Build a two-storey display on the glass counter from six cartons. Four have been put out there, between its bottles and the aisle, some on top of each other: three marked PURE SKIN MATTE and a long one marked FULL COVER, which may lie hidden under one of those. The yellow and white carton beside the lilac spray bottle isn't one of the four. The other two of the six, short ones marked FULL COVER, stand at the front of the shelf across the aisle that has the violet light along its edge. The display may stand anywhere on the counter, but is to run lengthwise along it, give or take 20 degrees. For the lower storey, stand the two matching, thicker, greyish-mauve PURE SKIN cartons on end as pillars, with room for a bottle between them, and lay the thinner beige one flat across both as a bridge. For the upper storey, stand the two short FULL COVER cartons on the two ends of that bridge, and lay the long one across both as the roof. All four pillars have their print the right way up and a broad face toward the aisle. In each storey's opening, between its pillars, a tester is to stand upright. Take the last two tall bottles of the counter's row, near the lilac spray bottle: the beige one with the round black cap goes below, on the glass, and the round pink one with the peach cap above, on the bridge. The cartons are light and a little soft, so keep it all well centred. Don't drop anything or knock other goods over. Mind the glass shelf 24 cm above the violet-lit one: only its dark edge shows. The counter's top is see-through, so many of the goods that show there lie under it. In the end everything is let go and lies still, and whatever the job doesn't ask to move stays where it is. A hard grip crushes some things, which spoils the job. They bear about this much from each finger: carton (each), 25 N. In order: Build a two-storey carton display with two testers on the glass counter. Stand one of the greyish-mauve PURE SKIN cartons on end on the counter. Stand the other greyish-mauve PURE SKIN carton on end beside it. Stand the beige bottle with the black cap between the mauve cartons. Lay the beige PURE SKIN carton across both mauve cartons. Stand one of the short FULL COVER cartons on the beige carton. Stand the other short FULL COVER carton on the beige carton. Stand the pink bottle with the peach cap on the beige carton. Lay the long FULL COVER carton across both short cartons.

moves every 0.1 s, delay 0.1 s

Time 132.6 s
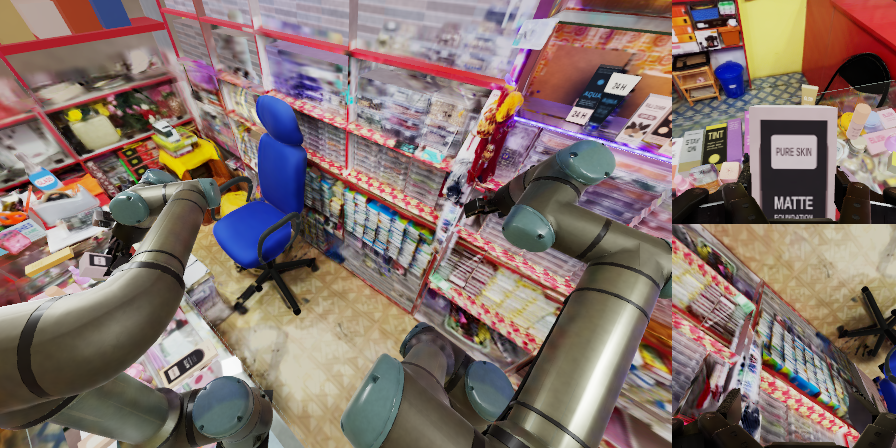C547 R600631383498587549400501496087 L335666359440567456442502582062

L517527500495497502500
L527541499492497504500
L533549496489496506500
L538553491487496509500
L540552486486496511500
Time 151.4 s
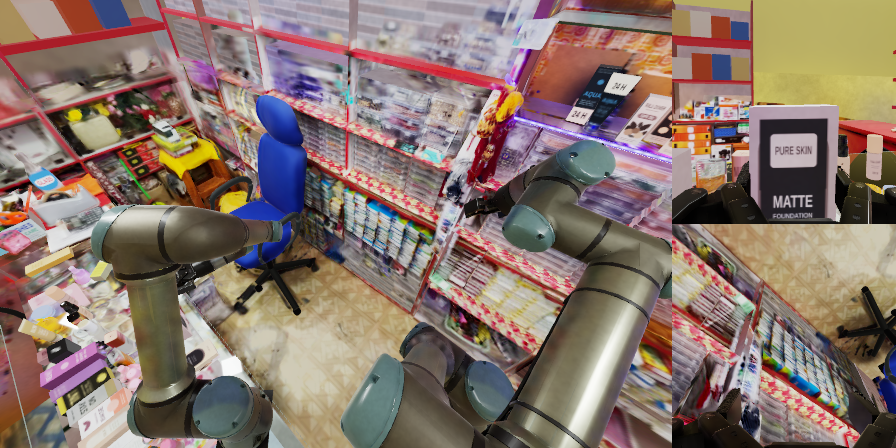C547 R600631383498587549400501496087 L352700363420500440440500580063

L501517500
L500517500
L500517499
L500514499
L500510499
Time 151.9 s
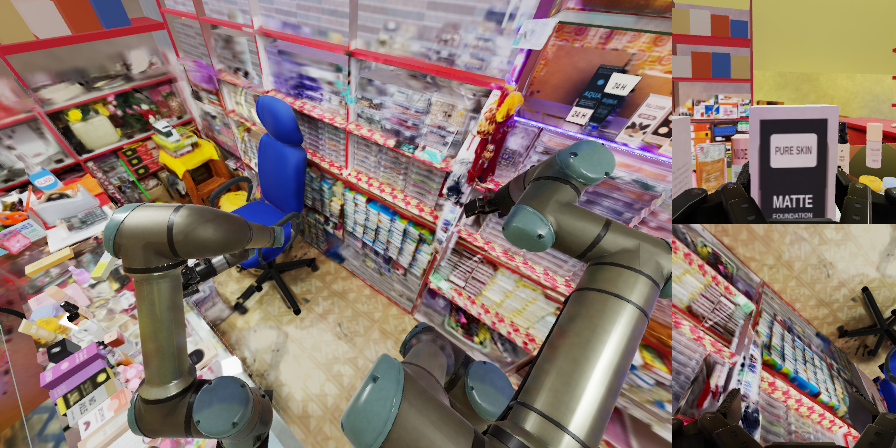C547 R600631383498587549400501496087 L352707363420500440440500580063

L500507499
L500505499
L500504499
L500503500
L500503500499499499518
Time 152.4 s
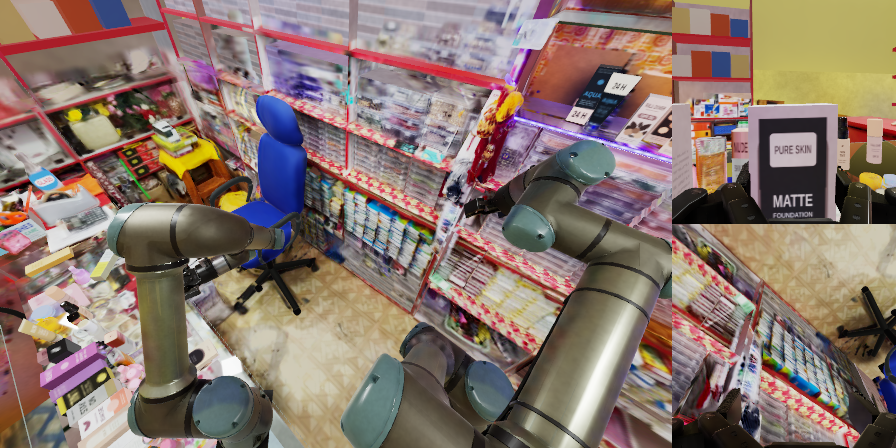C547 R600631383498587549400501496087 L352709363420500440440501580063

L500502500500499499518
L500501500500500500518
L500501499500500500505
hold
hold
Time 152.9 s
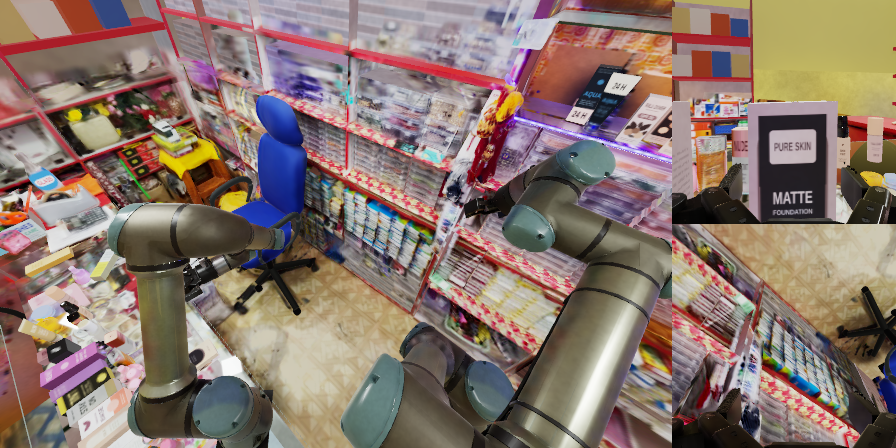C547 R600631383498587549400501496087 L352709363420500440440501580081

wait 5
L505495504
L510490507
L520480515
L525473519
L525463522507496499500
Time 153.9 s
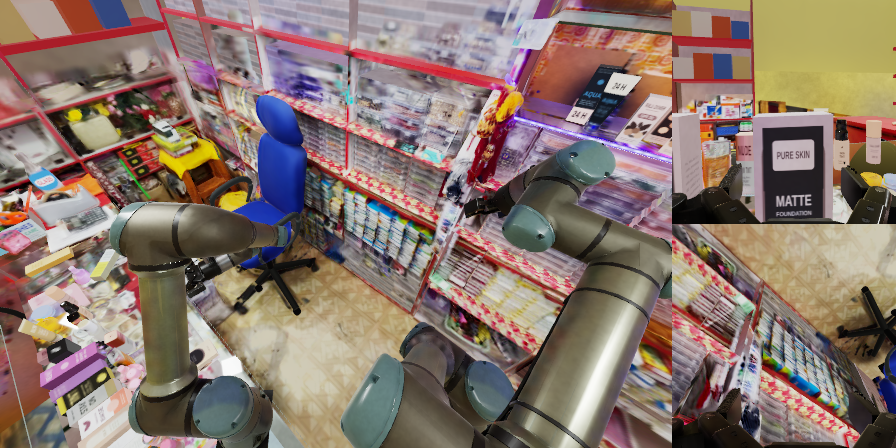C547 R600631383498587549400501496087 L358704367420500440440502580081

L520458520513491498500
L503453511518487498500
L487453502518487498500
L471456493518487498500
L467460490518488497500
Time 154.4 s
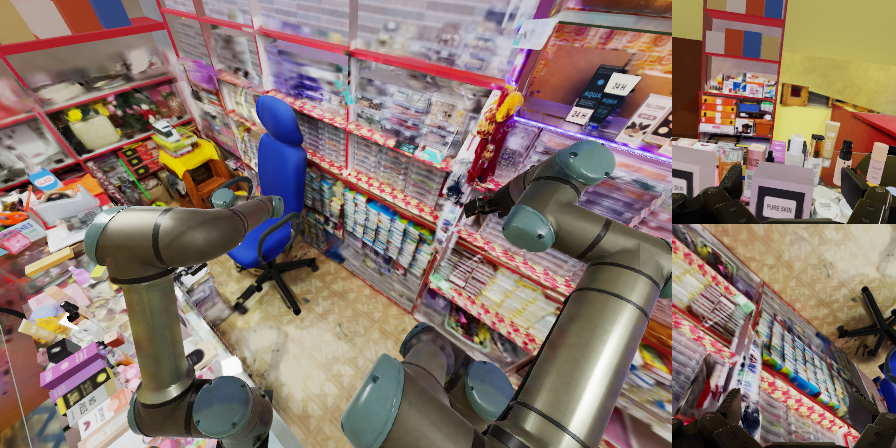C547 R600631383498587549400501496087 L356683370434520428425484565081

L462464487518487497481
L461465486518488497481
L474478491511492499482
L489490496505497500500
hold
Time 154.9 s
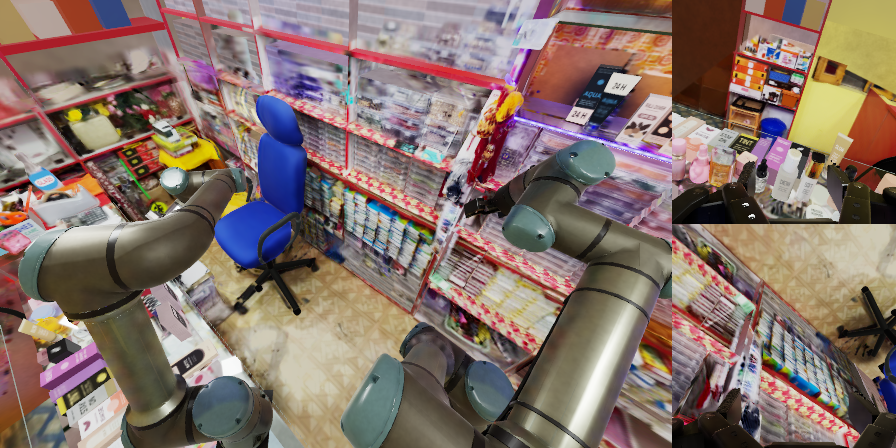C547 R600631383498587549400501496087 L344672366444535425417475551062

hold
hold
L498502499502498499500
L493509494506492498500
L485519487512484496500
L477528482518477494500
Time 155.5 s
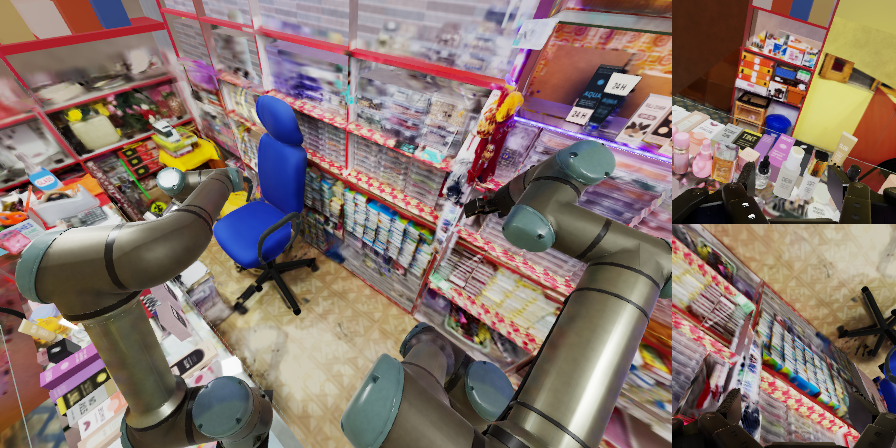C547 R600631383498587549400501496087 L341677363455544423411474537062

L469535482524472492500
L460538485529469492500
L451537489533467493500
L441532493536468494500
L432524496538470496500
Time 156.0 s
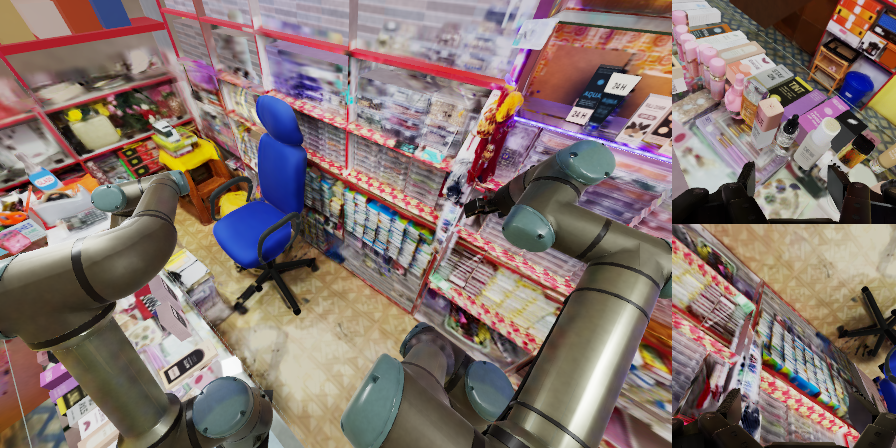C547 R600631383498587549400501496087 L324692358493579439404479484062

L424514495538474499500
L421503492535477502500
L423494488532481504500
L431489486527485505500
L446488485521489506500
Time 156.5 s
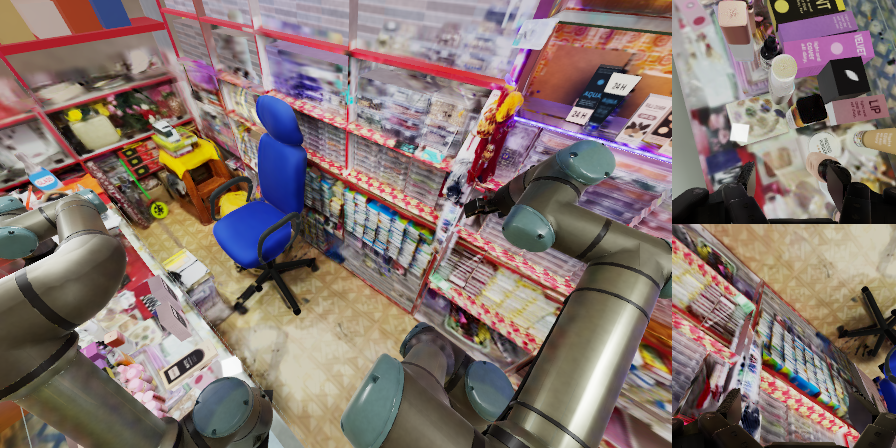C547 R600631383498587549400501496087 L287692353503600492418498443062

L466492489512494504500
L485496495505497502500
L496499498
hold
hold
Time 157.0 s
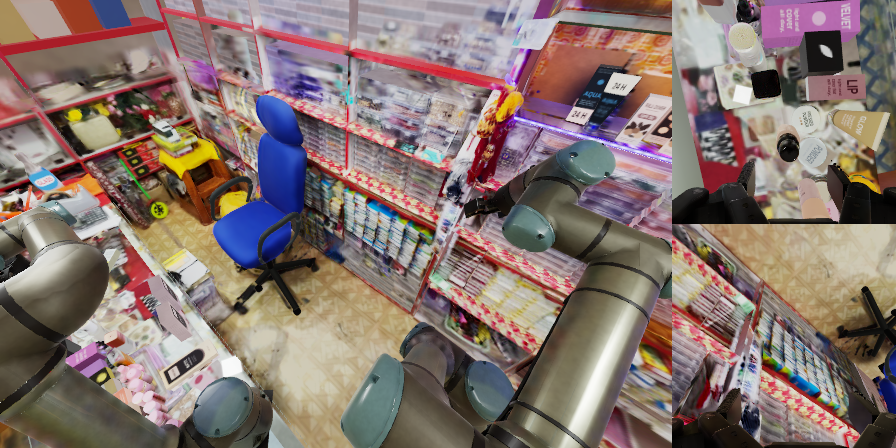C547 R600631383498587549400501496087 L281691351500600500420500440062

hold
L500506499
L501512498
L502517498
L502517498
L502517499
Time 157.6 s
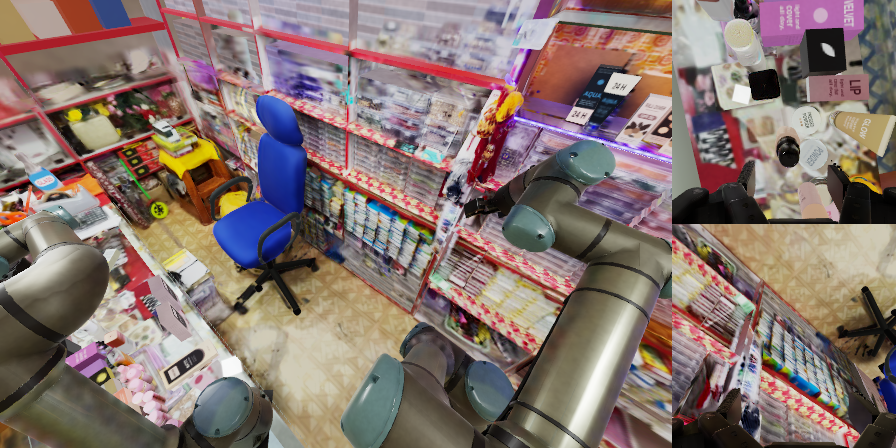C547 R600631383498587549400501496087 L281696350500600500420500439062

L502517498
L501517499
L501517499
L500517499
L501518499
